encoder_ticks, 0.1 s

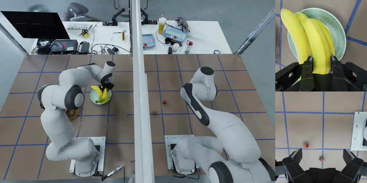R joints 1 -40 -1 -154 -1 113 45, 329 -372 321, -1 -1 -100, -100 -1 1, 85. L joints 6 25 -23 -118 27 123 -97, 514 265 102, -18 28 -94, 26 -91 -32, 31. Camera -101 12 1244, 47 -3 -88, -2 -100 2
2059,1592,2041,299,2040,3333,2555,85,2119,2336,1788,707,2353,3449,949,31

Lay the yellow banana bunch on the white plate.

2059,1592,2041,299,2040,3333,2555,85,2115,2336,1787,718,2350,3437,951,0
